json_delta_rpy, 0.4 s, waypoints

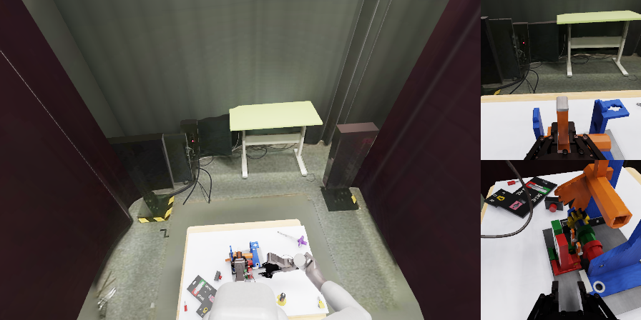R 354 -105 68, 6 82 -57, 99 -13 -8, 25. L 407 10 195, 96 0 -27, 0 -100 0, 14. Camera -55 -9 1386, 71 -2 -71, -6 -100 -3

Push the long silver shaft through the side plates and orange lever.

{"right": {"position": {"x": 0.2, "y": 0.0, "z": 0.1}}, "left": {"position": {"x": 11.3, "y": 4.1, "z": -0.6}, "rotation": {"roll": -0.2, "pitch": -0.5, "yaw": 2.6}, "grip": 0.00}}
